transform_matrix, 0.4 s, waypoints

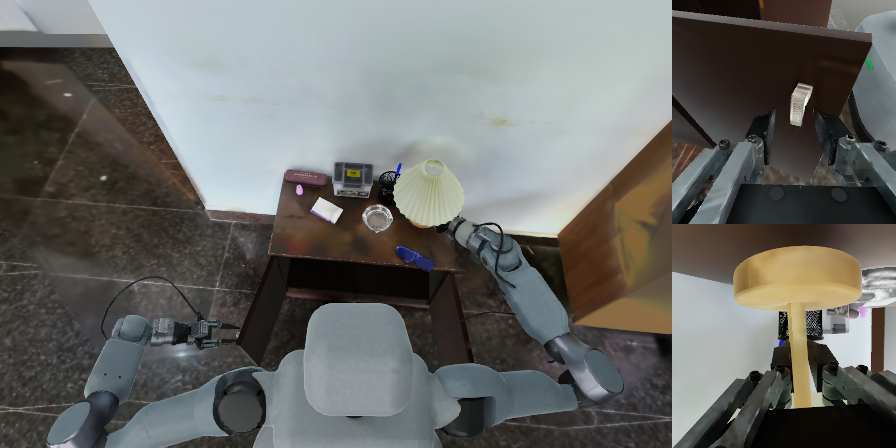R 601 -234 91, 73 61 -31, -65 75 -6, 15. L 226 348 -77, 11 -89 -44, -99 -11 -2, 36. Camera -95 28 1207, 49 1 -87, 1 -100 -1
right matrix: -0.196 -0.653 0.731 0.601 -0.248 0.755 0.607 -0.234 -0.949 -0.062 -0.310 0.091; gripper: 0.015
left matrix: 0.028 -0.994 0.108 0.226 -0.441 -0.109 -0.891 0.348 0.897 -0.023 -0.441 -0.077; gripper: 0.036

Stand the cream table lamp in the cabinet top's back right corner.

right matrix: -0.211 -0.633 0.745 0.627 -0.243 0.772 0.588 -0.259 -0.947 -0.057 -0.316 0.076; gripper: 0.000
